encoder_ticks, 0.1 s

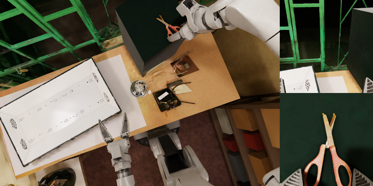R joints 44 -16 -141 -58 128 -64 13, 664 -137 429, 30 15 -94, 47 -88 0, 76. L joints 161 27 -18 -166 -30 18 22, 368 260 344, 94 0 -34, -1 -100 -1, 119. Camera 381 120 1167, 8 -3 -100, -28 -96 0
2548,1868,448,1389,3503,1324,2199,76,3879,2351,1842,159,1705,2253,2293,119

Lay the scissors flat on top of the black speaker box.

2558,1877,427,1381,3517,1343,2208,71,3879,2351,1842,159,1705,2253,2293,119
